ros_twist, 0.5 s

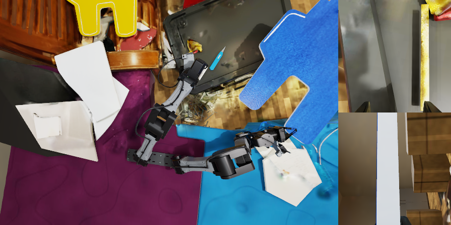R 243 -623 140, 33 -94 4, 6 -3 -100, 10. L 539 -87 27, 60 15 -78, 25 -97 0, 35. Camera 217 -74 951, 5 6 -100, 12 -99 -5

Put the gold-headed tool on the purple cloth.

right_twist: {linear: {x: 0.000, y: 0.000, z: 0.000}, angular: {x: 0.00, y: 0.00, z: 0.00}}
right_gripper: {position: 0.000}
left_twist: {linear: {x: 0.003, y: -0.001, z: -0.004}, angular: {x: 0.00, y: 0.00, z: 0.00}}
left_gripper: {position: 0.034}
